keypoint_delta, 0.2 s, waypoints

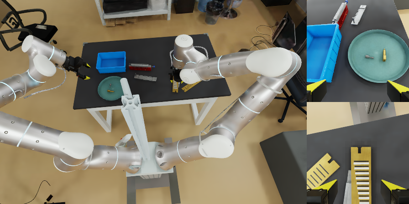R 156 967 711, 1 100 0, -99 1 11, 63. L -480 874 730, 49 85 18, 11 15 -98, 85. Camera 1036, -2 88 48, 100 2 0

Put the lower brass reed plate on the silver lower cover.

R498501500505500502496500500 L500500500500500500499500500
